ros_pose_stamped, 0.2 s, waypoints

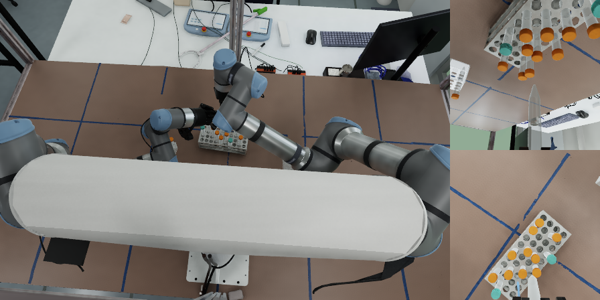R 522 16 328, -1 -1 -100, -82 -57 2, 36. L 514 32 294, 46 -69 -56, 82 57 -3, 15. Camera -151 -27 1394, 42 3 -91, 7 -100 0
right_pose: {position: {x: 0.5224, y: 0.0158, z: 0.3279}, orientation: {x: 0.885, y: -0.465, z: -0.003, w: 0.008}}
right_gripper: {position: 0.0365}
left_pose: {position: {x: 0.5138, y: 0.0317, z: 0.2939}, orientation: {x: 0.403, y: 0.787, z: -0.230, w: 0.408}}
left_gripper: {position: 0.0151}

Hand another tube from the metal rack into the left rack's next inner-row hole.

right_pose: {position: {x: 0.5229, y: 0.0173, z: 0.3318}, orientation: {x: 0.886, y: -0.464, z: -0.003, w: 0.005}}
right_gripper: {position: 0.0361}
left_pose: {position: {x: 0.5136, y: 0.0317, z: 0.2937}, orientation: {x: 0.403, y: 0.787, z: -0.230, w: 0.408}}
left_gripper: {position: 0.0000}
